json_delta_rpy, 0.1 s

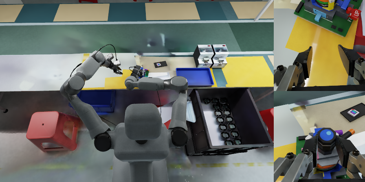R 664 -22 144, 78 -29 -56, -35 -94 0, 29. L 632 152 156, 16 -48 -86, -95 -30 -1, 41. Camera -160 26 1257, 47 -1 -88, -2 -100 0

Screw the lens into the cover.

{"right": {"position": {"x": -0.4, "y": -0.4, "z": -0.2}, "rotation": {"roll": 0.0, "pitch": -0.1, "yaw": -0.3}, "grip": 0.41}}
